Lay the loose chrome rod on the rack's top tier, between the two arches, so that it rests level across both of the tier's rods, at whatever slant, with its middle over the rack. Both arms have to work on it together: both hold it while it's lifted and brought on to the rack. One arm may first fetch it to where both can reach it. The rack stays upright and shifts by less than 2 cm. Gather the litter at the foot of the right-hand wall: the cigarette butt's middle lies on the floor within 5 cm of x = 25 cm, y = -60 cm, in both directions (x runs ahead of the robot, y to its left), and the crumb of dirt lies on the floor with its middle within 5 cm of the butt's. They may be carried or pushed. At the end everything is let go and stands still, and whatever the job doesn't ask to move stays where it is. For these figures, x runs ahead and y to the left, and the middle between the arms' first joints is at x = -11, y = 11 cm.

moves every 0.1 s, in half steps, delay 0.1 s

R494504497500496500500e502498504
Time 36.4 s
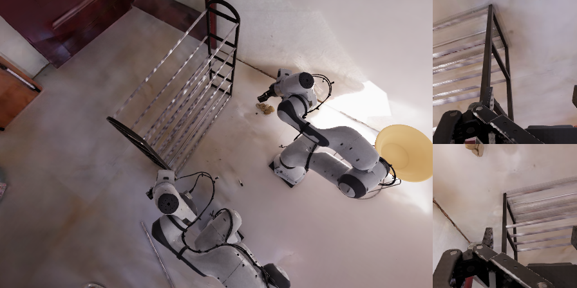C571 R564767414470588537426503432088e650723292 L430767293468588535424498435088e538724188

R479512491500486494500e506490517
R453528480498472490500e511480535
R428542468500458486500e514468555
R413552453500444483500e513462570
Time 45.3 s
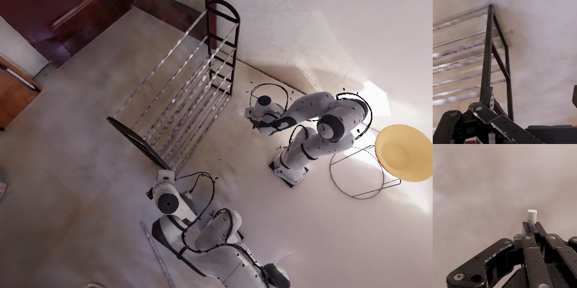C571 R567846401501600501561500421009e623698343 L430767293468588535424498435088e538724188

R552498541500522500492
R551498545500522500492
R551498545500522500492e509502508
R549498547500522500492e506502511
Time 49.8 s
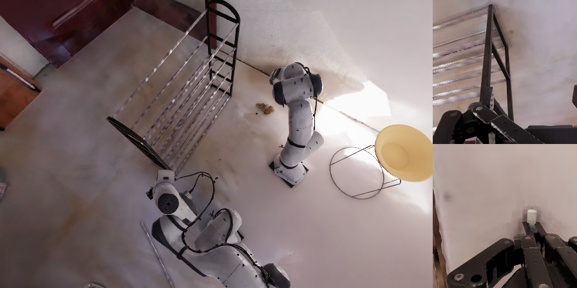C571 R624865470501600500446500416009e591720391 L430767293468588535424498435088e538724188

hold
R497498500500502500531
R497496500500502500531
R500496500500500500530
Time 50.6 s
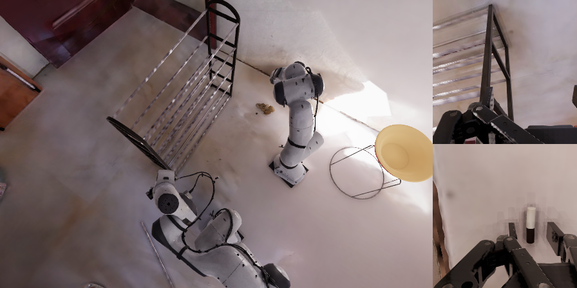C571 R624856470499600501446501416046e594715386 L430767293468588535424498435088e538724188

R500396494499500499507
R501408493497502497511
R501424496499502499505
R503464497
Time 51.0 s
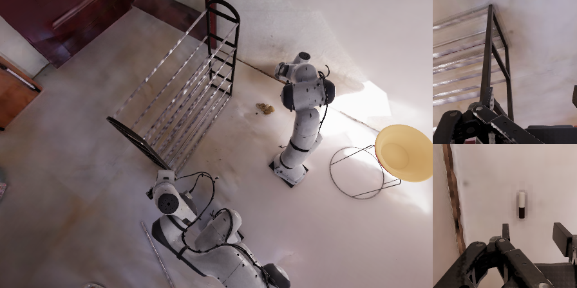C571 R623839470499600501445500416057e598708376 L430767293468588535424498435088e538724188

R503490497
R503506497
R501504501
hold
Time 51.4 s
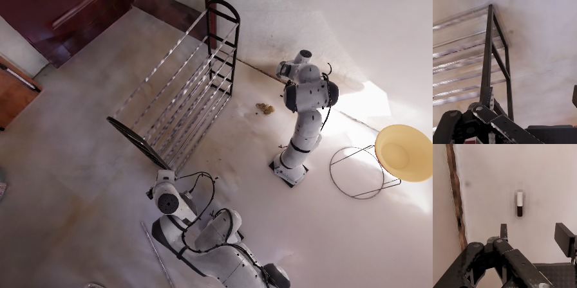C571 R624838470500600500445500416057e599707375 L430767293468588535424498435088e538724188

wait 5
R494502497e500500500
R477510489497504500500e503498497
R454518476494508503500e507496493
R430522464494510506500e515490487
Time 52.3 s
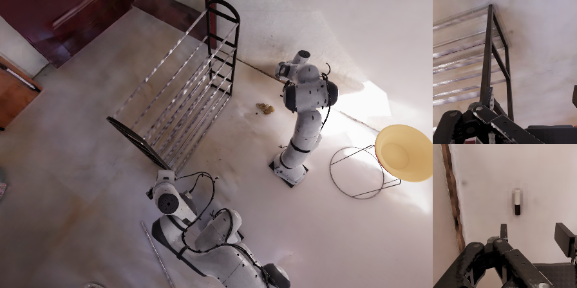C571 R619841468500600498443498418057e599706374 L430767293468588535424498435088e538724188

R418518455496514504500e521486478
R407516447497516503500e522484471
R399512440496516502500e519484468
R397506437499516501500e519484466
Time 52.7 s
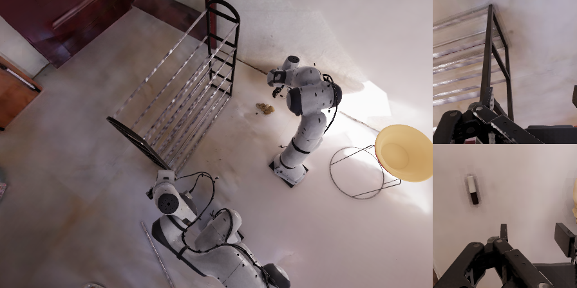C571 R600844457496600495434494425057e602704369 L430767293468588535424498435088e538724188

R405498437500516500500e517484461
R412494436503514497500e516484457
R422492437504514496500e513486457
R433490442507514496500e512488459
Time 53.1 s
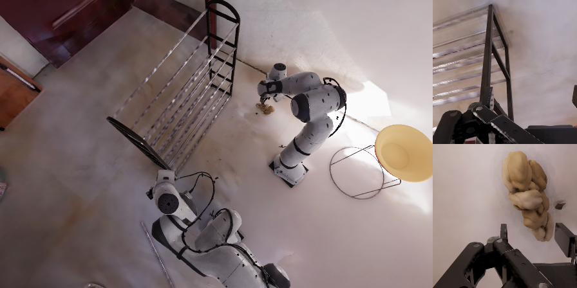C571 R579844443498600496425496434057e604701361 L430767293468588535424498435088e538724188

R448490448506512497500e509490462
R459492456506508497500e505492466
R471494470504506496500e501494476
R487496482e500496483
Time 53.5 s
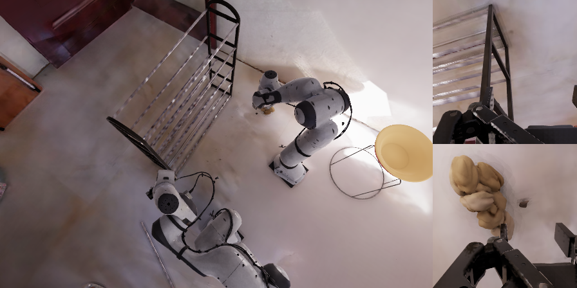C571 R571843435500600499421499438057e605699356 L430767293468588535424498435088e538724188

R498498493e498498490
hold
hold
hold
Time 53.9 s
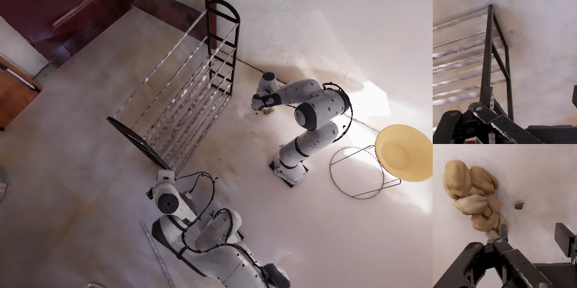C571 R571843434501600500421500439057e605699355 L430767293468588535424498435088e538724188

hold
R501514499503504500480
R501532499503508497480
R504556498504510493472
